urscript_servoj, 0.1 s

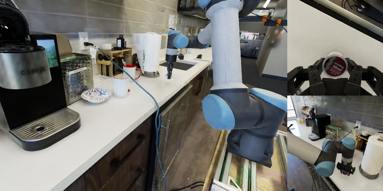R joints -229 -62 94 -121 -91 105, 514 -391 58, -1 -1 -100, -44 90 0, 44. Camera 124 636 378, 45 -79 -41, -85 -52 6
servoj([-3.9972, -1.0883, 1.6357, -2.1178, -1.5798, 1.8334])
rq_move(122)

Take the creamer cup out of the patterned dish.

servoj([-4.0041, -1.0782, 1.6294, -2.1245, -1.5800, 1.8257])
rq_move(242)
